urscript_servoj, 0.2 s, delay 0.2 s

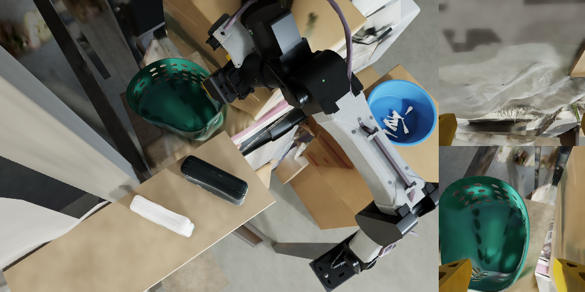R joints 6 107 122 -62 -15 -4, 471 -215 202, 63 34 -70, 34 -93 -15, 63. L joints 41 40 65 -65 33 25, 192 362 191, 84 2 -54, 3 -100 0, 94. Camera 204 -45 859, 21 -13 -97, -53 -85 0
servoj([0.1079, 1.8667, 2.1345, -1.0868, -0.2648, -0.0762]) # right
rq_move(84) # right
servoj([0.7238, 0.6961, 1.1398, -1.1422, 0.5789, 0.4329]) # left
rq_move(0) # left

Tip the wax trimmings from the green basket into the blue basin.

servoj([0.1072, 1.8814, 2.1452, -1.0915, -0.2638, -0.0755]) # right
rq_move(81) # right
